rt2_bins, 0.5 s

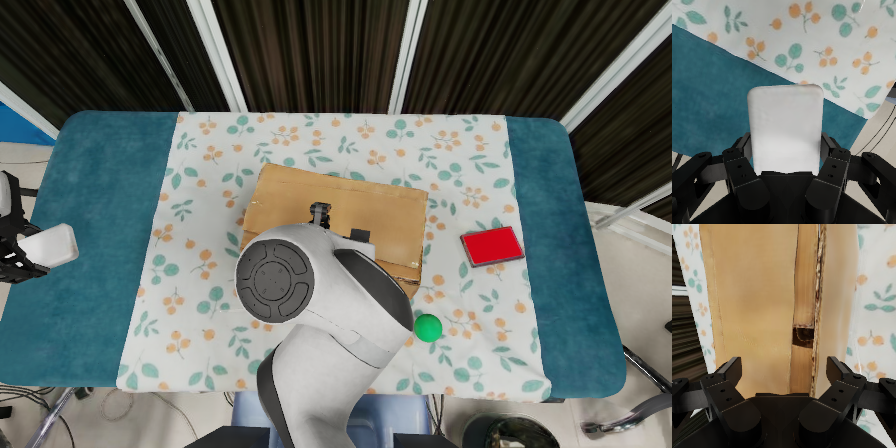R 442 26 244, 38 -5 -92, -91 12 -39, 85. L 414 516 242, 0 0 -100, -90 -43 0, 66. Camera 256 -13 839, 36 2 -93, 4 -100 -1

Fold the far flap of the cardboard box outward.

0 145 131 122 125 112 128 0 128 128 128 128 128 128 178
